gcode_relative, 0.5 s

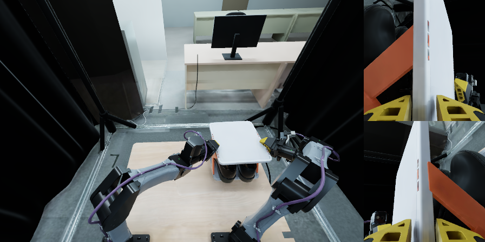R 357 -412 204, 71 64 -29, -6 -36 -93, 18. L 347 -180 203, 56 -76 -33, 6 -36 93, 19. Camera -57 -24 796, 70 0 -71, -2 -100 -2

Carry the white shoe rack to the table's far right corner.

T1 G91 G1 X1.6 Y-13.9 Z-6.3 A-0.4 B0.5 C-1.0 S0.0
T2 G91 G1 X5.1 Y-13.9 Z-4.1 A0.2 B0.3 C-0.7 S0.0
